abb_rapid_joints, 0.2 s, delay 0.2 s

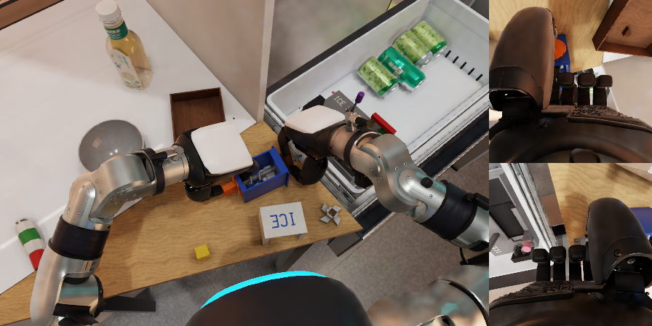R joints -32 -72 23 -31 -9 32 43, 301 -132 35, -10 59 -80, 99 16 0, 14, tips -61 91 179, -69 122 189, -56 85 122, -74 95 117, -93 101 109. L joints -57 45 -29 3 20 -43 -50, 289 -12 61, -9 -25 -96, -19 95 -23, 37, tips -25 -67 197, -26 -125 203, -29 -83 134, -49 -88 131, -70 -93 128. Camera 72 19 630, 40 -10 -91, -25 -97 0
T_ROB_R: MoveAbsJ [-31.7,-72.4,23.1,-31.0,-9.2,32.0,42.7], vmax, fine, tool0;
T_ROB_R: g_MoveTo 14.3;
T_ROB_R: Set_thumb [-61.0,91.3,178.9];
T_ROB_R: Set_index [-68.8,121.5,189.1];
T_ROB_R: Set_middle [-55.9,85.2,121.9];
T_ROB_R: Set_ring [-74.3,94.9,116.7];
T_ROB_R: Set_little [-92.5,101.3,108.6];
T_ROB_L: MoveAbsJ [-56.9,45.0,-29.3,2.9,20.0,-43.1,-49.9], vmax, fine, tool0;
T_ROB_L: g_MoveTo 37.4;
T_ROB_L: Set_thumb [-24.9,-66.9,197.3];
T_ROB_L: Set_index [-26.3,-125.3,203.1];
T_ROB_L: Set_middle [-29.1,-83.1,134.3];
T_ROB_L: Set_ring [-49.1,-87.5,130.6];
T_ROB_L: Set_little [-69.9,-92.8,128.1];

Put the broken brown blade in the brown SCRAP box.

T_ROB_R: MoveAbsJ [-31.6,-72.4,23.0,-31.3,-9.5,32.0,42.2], vmax, fine, tool0;
T_ROB_R: g_MoveTo 3.7;
T_ROB_R: Set_index [-68.6,120.9,188.7];
T_ROB_L: MoveAbsJ [-57.1,44.9,-29.7,3.2,19.9,-43.5,-50.4], vmax, fine, tool0;
T_ROB_L: g_MoveTo 21.4;
T_ROB_L: Set_thumb [-24.9,-66.4,197.5];
